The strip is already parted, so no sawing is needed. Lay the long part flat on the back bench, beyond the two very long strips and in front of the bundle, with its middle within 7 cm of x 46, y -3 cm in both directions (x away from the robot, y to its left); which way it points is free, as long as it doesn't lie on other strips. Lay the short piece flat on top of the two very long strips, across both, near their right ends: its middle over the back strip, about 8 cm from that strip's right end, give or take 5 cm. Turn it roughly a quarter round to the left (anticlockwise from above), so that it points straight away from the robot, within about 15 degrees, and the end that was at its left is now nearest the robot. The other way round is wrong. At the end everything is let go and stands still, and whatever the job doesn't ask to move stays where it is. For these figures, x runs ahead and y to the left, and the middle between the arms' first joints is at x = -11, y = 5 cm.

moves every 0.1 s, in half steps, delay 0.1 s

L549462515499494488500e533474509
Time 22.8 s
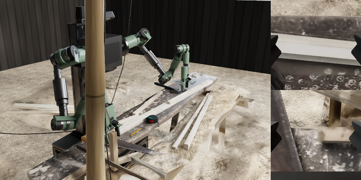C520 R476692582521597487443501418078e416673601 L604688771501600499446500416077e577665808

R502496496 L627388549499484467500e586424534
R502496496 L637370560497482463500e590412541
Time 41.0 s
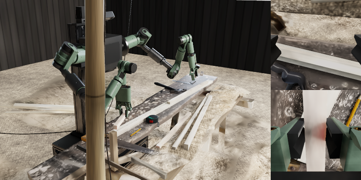C520 R487686650501600509597501476023e455649590 L625668780521598498456508411077e591652814

R499514496497456499490e498492489
R501514494498454501490e498492489
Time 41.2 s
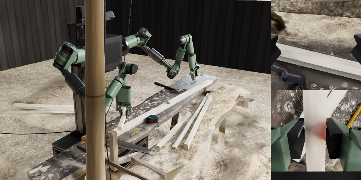C520 R487687649500600509600500492023e455649590 L625668780521598498456508411077e591652814

R501514494500452500490e498492489
R501516494500452500490e497492488
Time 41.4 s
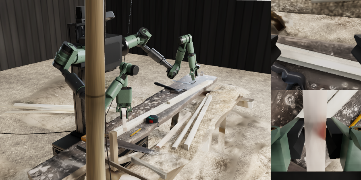C520 R487689649498600508599500516023e455648588 L625668780521598498456508411077e591652814

R500518493498452501490e499490488
R500518493499452503490e499490488
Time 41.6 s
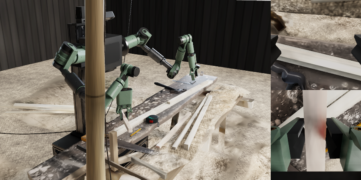C520 R487691648496600507594501534023e454647587 L625668780521598498456508411077e591652814

R502516492501452502490e498490489
R502516492500454500490e497492488
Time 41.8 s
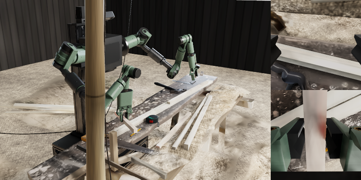C520 R487692647495600507588501547023e454646586 L625668780521598498456508411077e591652814

R500514493501458502490e498492489
R500514493501462502490e496492491
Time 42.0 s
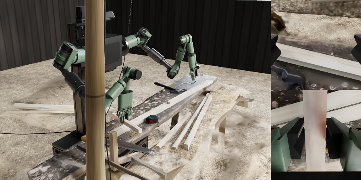C520 R487694646493600506576501565023e454645585 L625668780521598498456508411077e591652814

R500512493503466501490e496494491
R500510493503470501490e494494492
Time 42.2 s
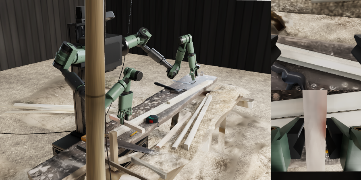C520 R487696646492599506566501575023e454644584 L625668780521598498456508411077e591652814

R500510493500478500490e498496494
R501506494500484500490e501496497
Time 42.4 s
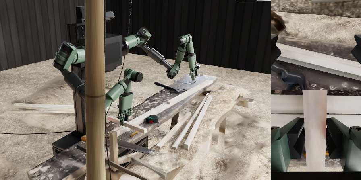C520 R486697645491599506559501580023e453644583 L625668780521598498456508411077e591652814

R501502497500490500490e501498497
Re500500500
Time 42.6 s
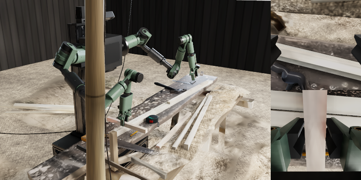C520 R487697645491599505557501582023e453643583 L625668780521598498456508411077e591652814

hold
hold
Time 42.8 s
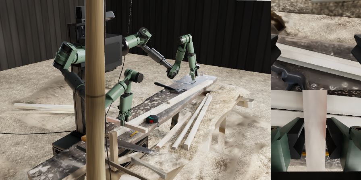C520 R487697645491599505556501583023e453643583 L625668780521598498456508411077e591652814

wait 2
R489504502
R478508503
